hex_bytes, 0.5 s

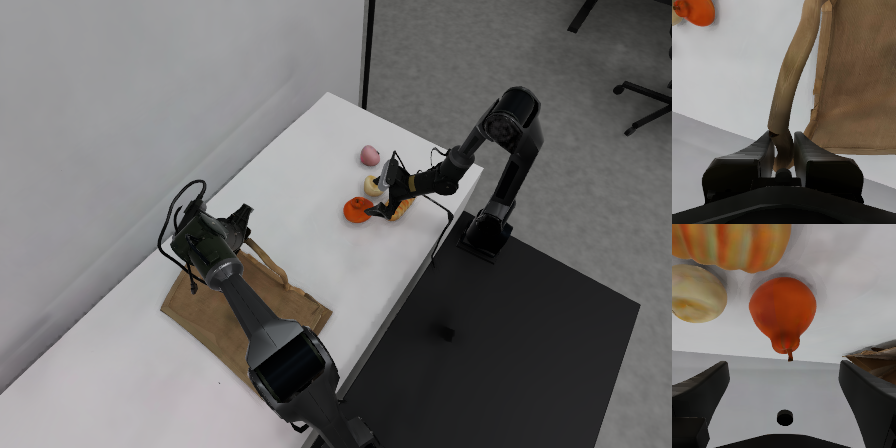R 102 910 626, -73 65 21, -27 0 -96, 98. L -210 740 404, 4 88 48, -54 42 -73, 16. Camera 1021, 0 86 51, 100 0 0

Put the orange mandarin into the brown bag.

912816A327FF808800014800800800800800800E3E
